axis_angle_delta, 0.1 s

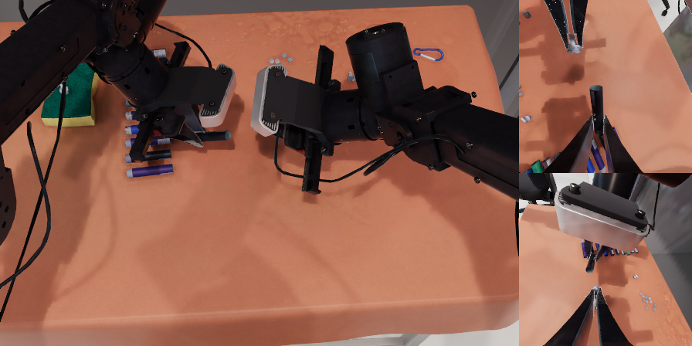R 368 -35 118, 27 76 -59, 96 -17 22, 3. L 380 58 77, -20 -47 -86, -94 33 5, 12. Camera -31 -9 850, 42 -2 -91, -4 -100 0

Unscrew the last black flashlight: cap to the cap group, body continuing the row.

right position: 2.0 -4.3 -1.4; rotation: -0.33 0.78 -0.52 21.2; gripper: 0.0
left position: -0.6 1.8 -0.5; rotation: 0.84 -0.11 0.54 8.5; gripper: 0.0
